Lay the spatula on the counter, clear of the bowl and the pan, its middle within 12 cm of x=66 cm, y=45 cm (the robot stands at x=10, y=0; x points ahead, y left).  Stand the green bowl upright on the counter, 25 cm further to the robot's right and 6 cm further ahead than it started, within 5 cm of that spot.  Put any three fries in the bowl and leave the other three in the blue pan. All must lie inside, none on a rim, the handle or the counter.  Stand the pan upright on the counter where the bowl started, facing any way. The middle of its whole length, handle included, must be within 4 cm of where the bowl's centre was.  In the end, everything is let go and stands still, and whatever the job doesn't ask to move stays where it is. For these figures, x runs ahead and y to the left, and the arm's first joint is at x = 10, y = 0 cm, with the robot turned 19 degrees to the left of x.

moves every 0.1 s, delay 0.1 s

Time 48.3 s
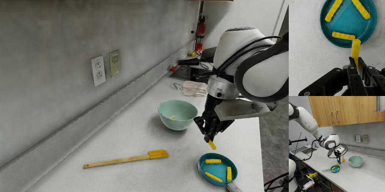C528 R553599367497600500403497474010e625457314

R484481544500481496490
R483486545500481496490
R482490546500481496490
R481495546500481496490
R479498546499481496490
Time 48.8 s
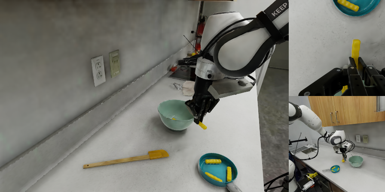C528 R547593383497600501412498453010e621460318

R478500545499481496490
R476501545499482496490
R475505544498481497490
R475508544498481497490
R478518540498485498490
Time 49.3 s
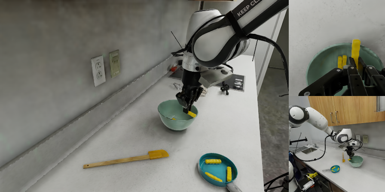C528 R540594398498600502426500433010e613467325

R480525535498489498490
R485523523498494498490
R488524515498496497490
R490521509498498498490
R491519507
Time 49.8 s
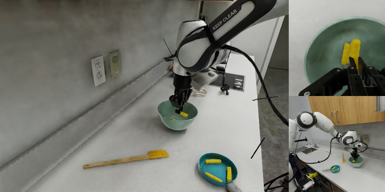C528 R536602407499600501432500427010e607475332

R493516507
R494510507
R494508507
R494506506
R494506506
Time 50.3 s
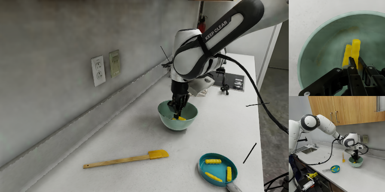C528 R535609408500600499432500426010e604480334

R494507506
R494508506
R493508507
R494505506
R494502506
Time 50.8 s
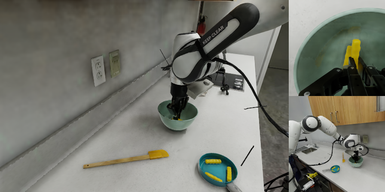C528 R535612408500600499432500426010e603482335

R494499505
R494498505
R494497504
R495498504
R496498504
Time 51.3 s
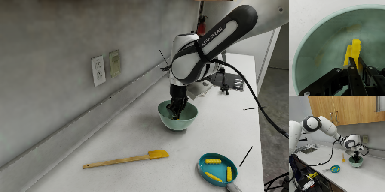C528 R534612409500600500432500426010e602483336

R497499502
hold
hold
hold
hold
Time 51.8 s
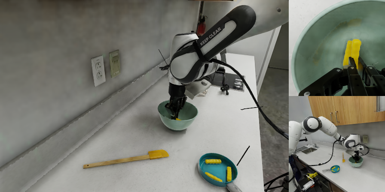C528 R533612409500600500433500426010e602483336

hold
hold
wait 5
R501499500500500500514
R501499500500500500514
R501499500500500500514
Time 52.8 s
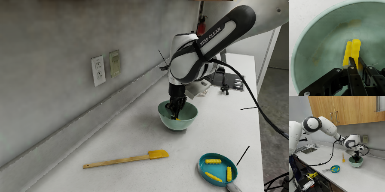C528 R533612409500600500433500426018e602483336

R501499500500500500506
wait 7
R498488497502500498500
R495476494503500497500
R493464491505500495507
R492455490507501493507
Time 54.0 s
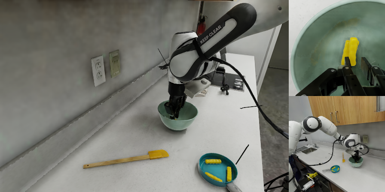C528 R532608408500600500433500425025e602481334

R491455485509501492511
R489458481509502492505
R486471474509502492509
R484482470509502492500
R489492479508502493500
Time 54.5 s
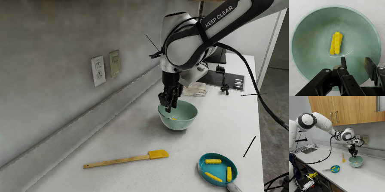C528 R526594400507600507434510425041e603477327

R490502481508502494500
R492507486508502494500
R495508491507502495500
R498514496506502496500
R500518501506502496500
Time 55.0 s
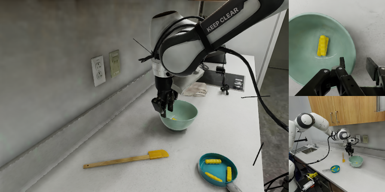C528 R521595392511599511435516426041e601476322

R502520505505502497500
R501517507505502498500
R500515508505501499500
R498514509506501499500
R497514509506501500500
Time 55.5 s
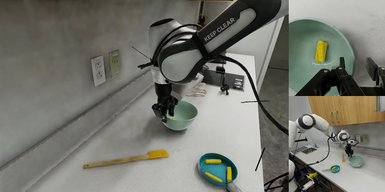C528 R523599391514598511435517426041e599478322

R497515509506501500500
R496515510506501501500
R496512509505501501500
R496509509505501501500
R496507508505501501500
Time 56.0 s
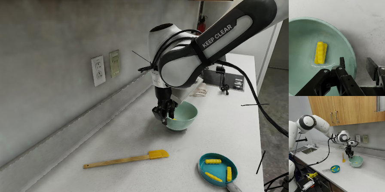C528 R524602392515598511435518426041e598479322

R496506508505501501500
R496505508505501501500
R496505508505501501500
R497505507504501500500
R498504504503501500500
